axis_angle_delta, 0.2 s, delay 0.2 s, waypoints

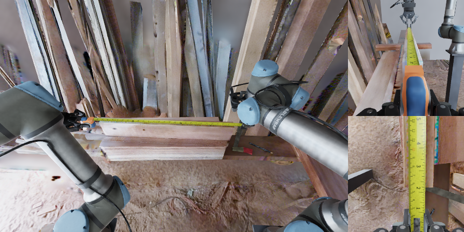R 443 -262 330, 0 -2 -100, 100 -3 0, 19. L 462 491 281, -2 -99 -16, -100 2 0, 35. Camera -86 39 994, 65 3 -76, 4 -100 0

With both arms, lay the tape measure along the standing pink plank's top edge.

right position: 0.0 0.0 0.0; rotation: 0.54 0.03 0.84 0.7; gripper: 4.0
left position: 0.0 0.0 0.0; rotation: 0.69 0.69 -0.23 0.3; gripper: 5.8
